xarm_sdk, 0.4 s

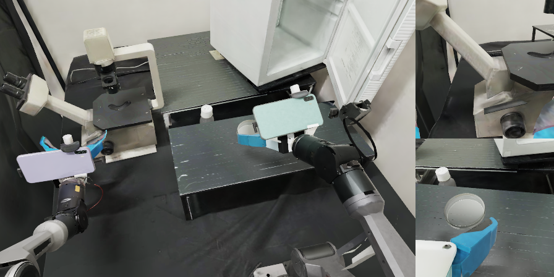R 326 -273 216, 82 -3 -57, -3 -100 1, 117. L 531 238 185, 100 -7 -6, -7 -100 -6, 136. Camera -115 31 776, 63 -20 -75, -31 -95 -1
right.set_servo_cartesian([325.5, -272.6, 216.2, 179.4, -55.5, -1.5])
right.set_gripper_position(732)
left.set_servo_cartesian([530.5, 237.8, 185.3, -136.5, -85.4, -47.4])
left.set_gripper_position(850)

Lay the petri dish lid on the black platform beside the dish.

right.set_servo_cartesian([334.9, -273.0, 212.7, 179.7, -55.4, -1.6])
right.set_gripper_position(729)
